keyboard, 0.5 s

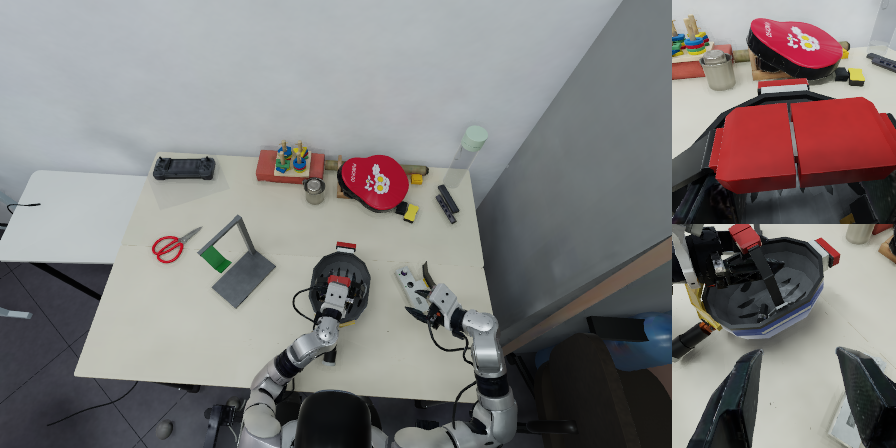R 208 838 262, -70 50 50, 58 1 81, 45. L 36 901 349, 26 15 95, 96 3 -27, 54. Camera 1061, 2 87 49, 100 -2 0

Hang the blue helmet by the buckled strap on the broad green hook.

L> a49 w13 i2 q7 l2
